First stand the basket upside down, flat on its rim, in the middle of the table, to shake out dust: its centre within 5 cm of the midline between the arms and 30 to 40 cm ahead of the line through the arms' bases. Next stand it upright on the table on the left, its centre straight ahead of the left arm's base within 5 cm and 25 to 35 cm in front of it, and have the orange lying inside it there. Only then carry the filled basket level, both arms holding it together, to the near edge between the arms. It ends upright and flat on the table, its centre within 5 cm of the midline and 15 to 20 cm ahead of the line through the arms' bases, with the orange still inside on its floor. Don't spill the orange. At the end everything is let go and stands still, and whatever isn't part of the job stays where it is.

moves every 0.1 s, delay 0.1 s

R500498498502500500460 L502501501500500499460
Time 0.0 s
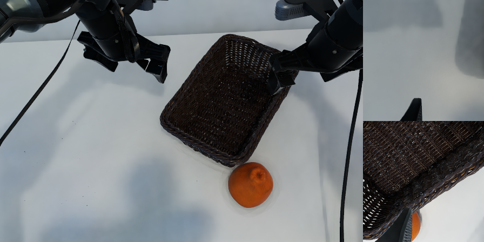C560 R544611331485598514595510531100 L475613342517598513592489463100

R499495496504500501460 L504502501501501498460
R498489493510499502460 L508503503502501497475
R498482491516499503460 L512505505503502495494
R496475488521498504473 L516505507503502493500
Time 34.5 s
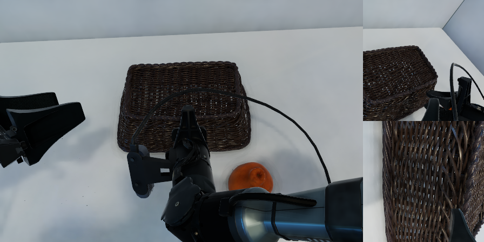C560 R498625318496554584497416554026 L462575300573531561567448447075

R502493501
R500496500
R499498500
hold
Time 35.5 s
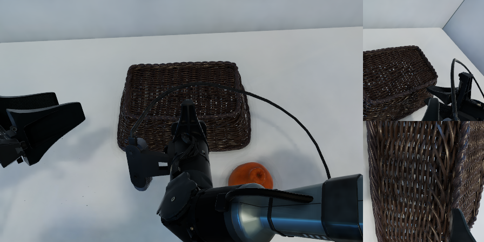C560 R498626321499553585499415553026 L462575300573531561567448447075

R495517514
R496515513
R496514512
R496513511
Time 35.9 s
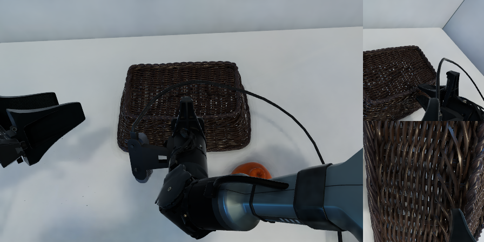C560 R497630325500553585499415553026 L462575300573531561567448447075

R496511509
R496511508
R496511508
R497511508
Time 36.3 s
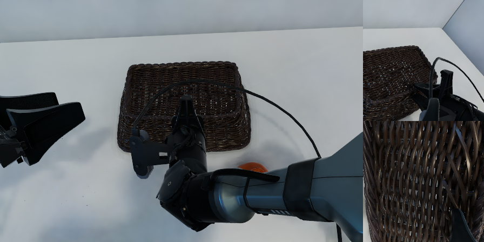C560 R497631327500552585499415552026 L462575300573531561567448447075

R497512507
R498510506499500501474
R499510504499500500474
R499511502498499500487
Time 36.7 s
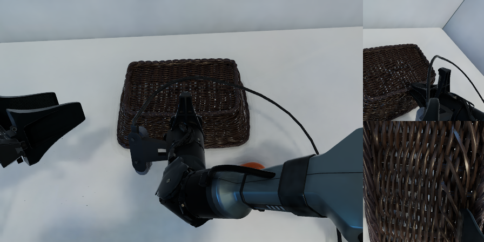C560 R496631329500551586500414551008 L462575300573531561567448447075

R499514500497499499493
R499514500497499499493
R499514500497499499493
R499513499497499499493
R500512499497499499493
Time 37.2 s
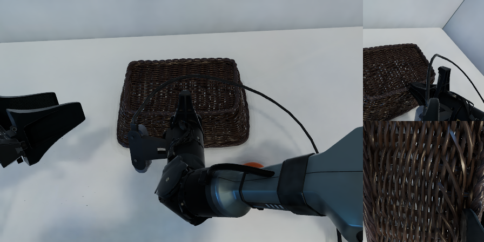C560 R496631330500550586500414550008 L462575300573531561567448447075

R501511499497499499493
R501511499497499499493
R501511498497500499493
R501511498497500499493
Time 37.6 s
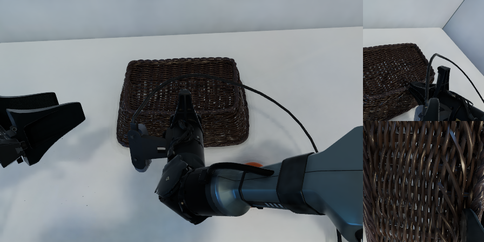C560 R496631330499550587500413550008 L462575300573531561567448447075

R501511498497500499493
R501511498497500499493
R501505498497500499493
R501498498497500499493
R500484499496500501493
R499470499495500503493
R499473498496500503493
R498464498496501508493
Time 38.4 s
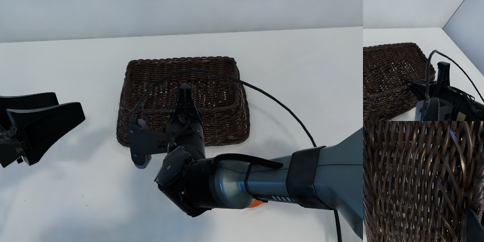C560 R497628330499556583499417556008 L462575300573531561567448447075

R497452500497502512493
R496451501497502513493
R496446501497503516493
R497443501495504519493
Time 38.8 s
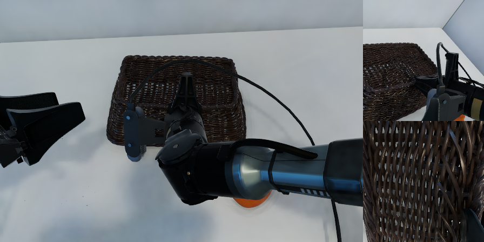C560 R495621329494562578509422562008 L462575300573531561567448447075

R497443500493504522493
R497443500492503523493
R496447499492502524493
R496450498492502524493
